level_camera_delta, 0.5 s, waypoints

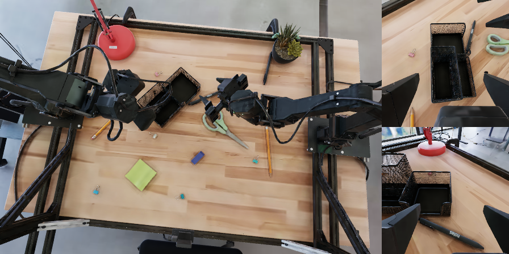R 71 687 264, -65 47 60, 68 2 73, 80. L -131 634 219, 51 77 39, 65 -5 -76, 80. Camera 782, 1 98 20, 100 -1 0

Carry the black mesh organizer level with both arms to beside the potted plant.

R473516516498504495500 L507505507498491510500
